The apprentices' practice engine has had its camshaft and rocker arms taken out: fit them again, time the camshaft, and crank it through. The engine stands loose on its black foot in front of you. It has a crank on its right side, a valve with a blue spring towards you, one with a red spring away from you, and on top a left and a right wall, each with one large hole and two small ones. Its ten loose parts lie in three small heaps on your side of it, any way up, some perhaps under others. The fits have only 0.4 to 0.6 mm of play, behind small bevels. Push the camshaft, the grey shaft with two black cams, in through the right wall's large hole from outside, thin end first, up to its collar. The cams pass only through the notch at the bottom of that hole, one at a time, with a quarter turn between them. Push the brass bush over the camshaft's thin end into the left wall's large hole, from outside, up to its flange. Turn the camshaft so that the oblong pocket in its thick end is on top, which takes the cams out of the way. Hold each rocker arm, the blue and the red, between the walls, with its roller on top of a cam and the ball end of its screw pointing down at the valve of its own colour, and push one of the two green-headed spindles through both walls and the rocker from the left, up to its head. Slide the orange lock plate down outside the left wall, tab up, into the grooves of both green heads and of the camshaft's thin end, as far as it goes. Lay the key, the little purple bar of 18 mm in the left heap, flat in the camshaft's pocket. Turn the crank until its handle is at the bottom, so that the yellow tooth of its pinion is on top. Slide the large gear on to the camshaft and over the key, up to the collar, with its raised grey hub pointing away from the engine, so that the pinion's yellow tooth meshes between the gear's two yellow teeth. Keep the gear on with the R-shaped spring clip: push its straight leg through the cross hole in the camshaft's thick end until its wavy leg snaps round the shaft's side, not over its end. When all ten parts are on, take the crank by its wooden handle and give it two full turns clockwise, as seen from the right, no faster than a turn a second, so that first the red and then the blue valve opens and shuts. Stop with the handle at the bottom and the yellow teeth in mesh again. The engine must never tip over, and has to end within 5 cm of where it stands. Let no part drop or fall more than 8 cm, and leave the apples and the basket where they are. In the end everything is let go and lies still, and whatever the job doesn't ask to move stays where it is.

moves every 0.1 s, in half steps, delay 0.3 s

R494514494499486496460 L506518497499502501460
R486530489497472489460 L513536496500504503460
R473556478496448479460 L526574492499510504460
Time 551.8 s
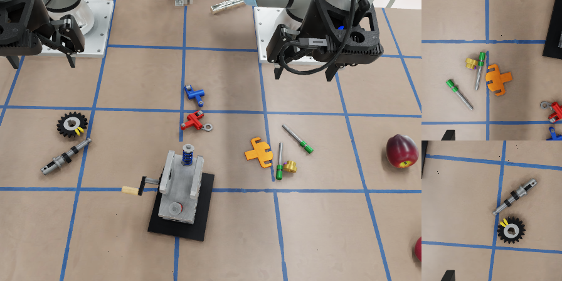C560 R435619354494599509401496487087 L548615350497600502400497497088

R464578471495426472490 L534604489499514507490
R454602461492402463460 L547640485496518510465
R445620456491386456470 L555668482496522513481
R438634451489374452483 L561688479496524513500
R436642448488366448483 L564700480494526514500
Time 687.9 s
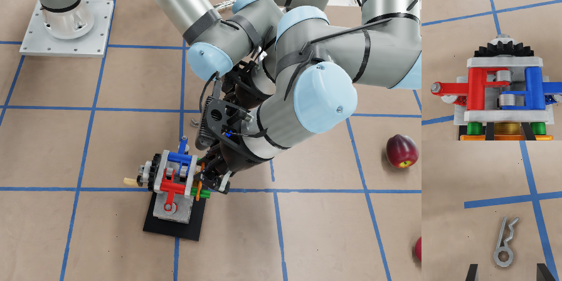C560 R517686376451587504508500600052 L505648319454588507516501599024

R493510501
R494508500
R496506499
R497504500
hold
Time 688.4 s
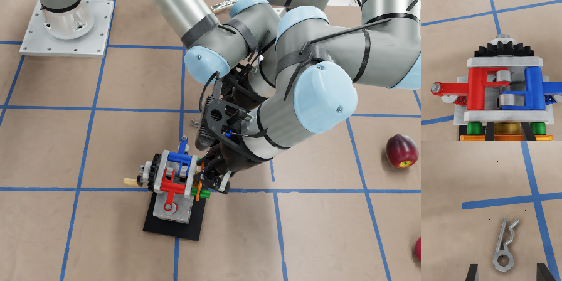C560 R515689376450587504508500600052 L505648319454588507516501599024

hold
hold
hold
R497508500499502499483
R492518500499504499483
R484530501499504499483
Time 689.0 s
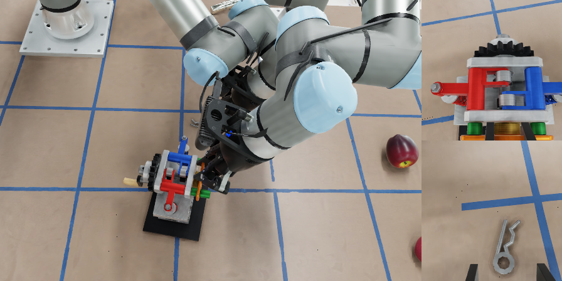C560 R515689376450586505508499600052 L505648319454588507516501599024

R479540501
R476544501499502501495
R476544501
R479536501
R482530501
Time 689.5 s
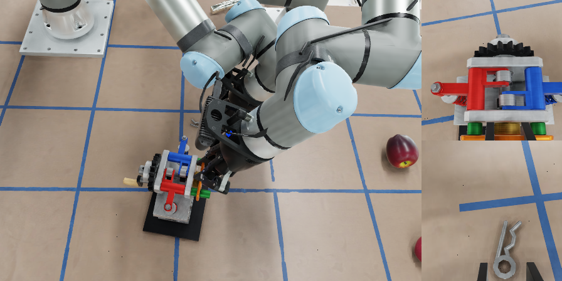C560 R513692376450587505509500600035 L505648319454588507516501599024

R489520500
R492512500
R497506500
R497504500
hold
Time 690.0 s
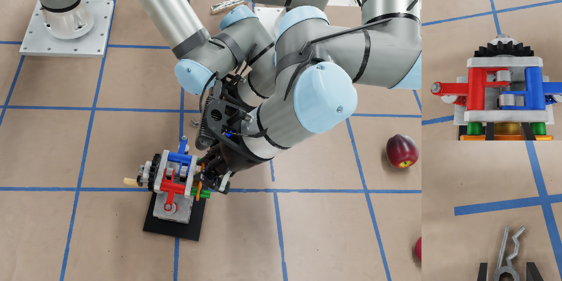C560 R510698376450586505510500600035 L505648319454588507516501599024

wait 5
R501502499
hold
hold
hold
hold
R500498500
R500496500
hold
hold
R500496500500500500477
R500496500500502500477
R501496501499502499477
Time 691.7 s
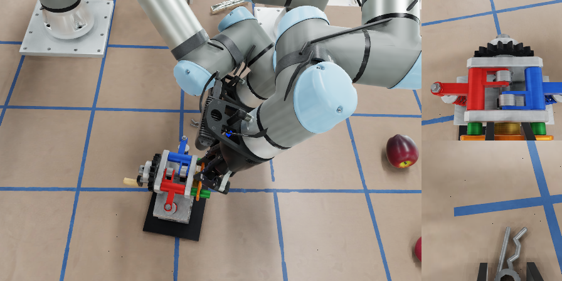C560 R510698376450586505510500600035 L505648319454588507516501599024

R503496500
R503498500499500499488
R501498499500500500488
R500500500500500500488
hold
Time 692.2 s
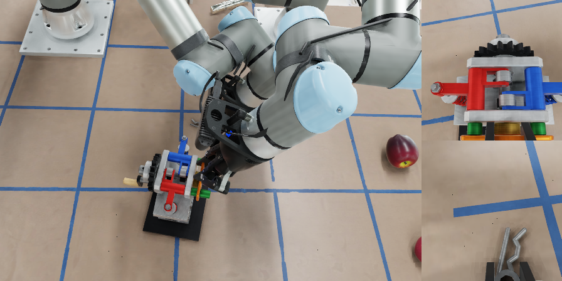C560 R510698376450586505510500599023 L505648319454588507516501599024

hold
R500482500500500497490
R500464500
R490438487495498480490
R480416477492496466490
R460392450485494442490
R443374427480492422490
R425364406476490409490
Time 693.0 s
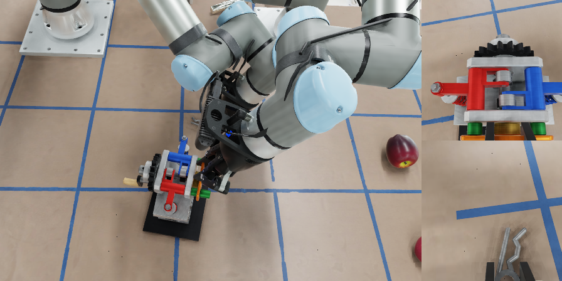C560 R510694376453588504510501599023 L505648319454588507516501599024

R414358392473488401490
R405358383469488396490
R401356379467488395490
R398354376467488395490
R397354374466488394490
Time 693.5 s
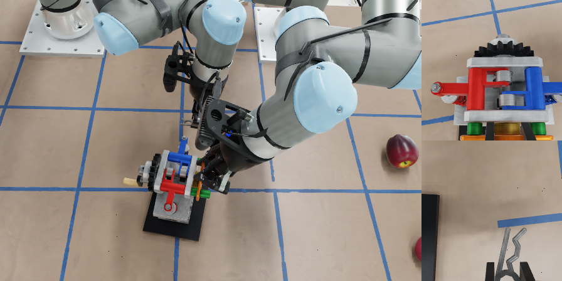C560 R501676364491599495509506599023 L505648319454588507516501599024

R397354374467488395490
R395354373467490395490
R402366377470490401490
R407378382471492408490
R432424402477494425490
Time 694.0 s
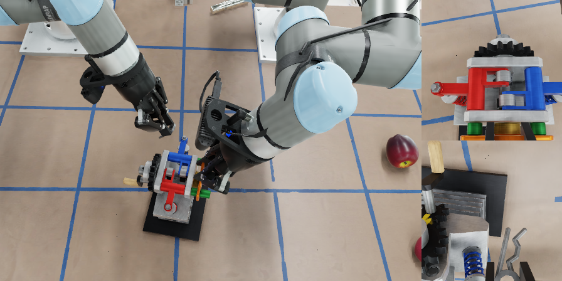C560 R487655346546587481509516598023 L505648319454588507516501599024

R453466420481496440490
R475500446488498462490
R492522466493498476490
R499522482496498487490
R502518490499500493490
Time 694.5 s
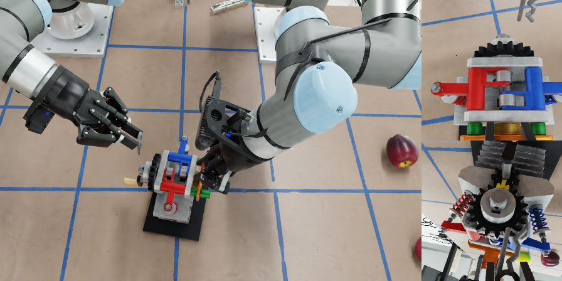C560 R475640329579556474514524596023 L505648319454588507516501599024

R501512496
R501508499
R500506500
R500506500
R500504500
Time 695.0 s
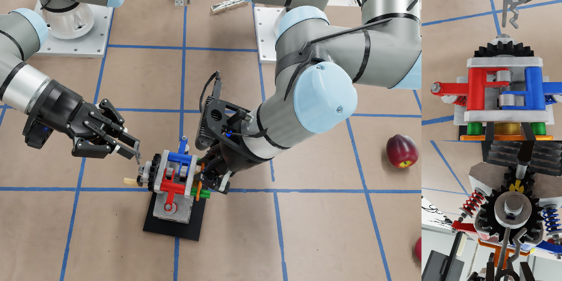C560 R475642326583549474516525596023 L505648319454588507516501599024

hold
hold
hold
hold
hold
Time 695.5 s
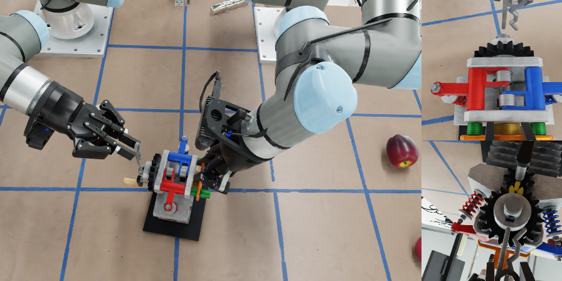C560 R475643326583548473516525596023 L505648319454588507516501599024

R501502499
R503506500499498499490
R506508500497498497490
R508510500496498496490
R508512500494500494490
R510512502496500493490
R507510501
R506506500
R504504501
hold
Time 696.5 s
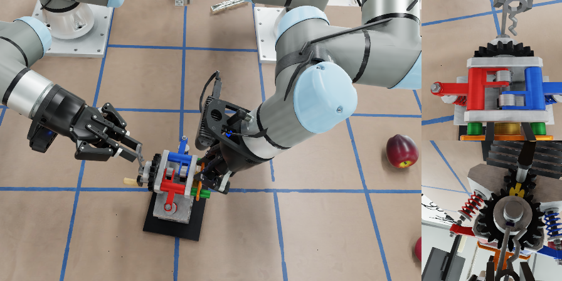C560 R476644326585546473516526595023 L505648319454588507516501599024

hold
hold
hold
hold
hold
